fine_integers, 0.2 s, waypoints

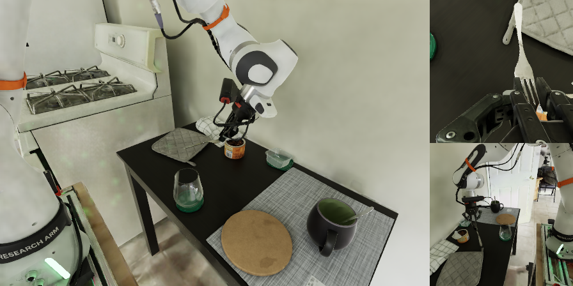R 544 38 137, -27 41 -87, 74 67 8, 22. Camera 94 -430 518, 56 63 -53, 75 -66 1
54388,3760,13725,-10666,-24598,-3841,2209

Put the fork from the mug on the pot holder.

53686,7728,12231,-11132,-24279,-4230,5
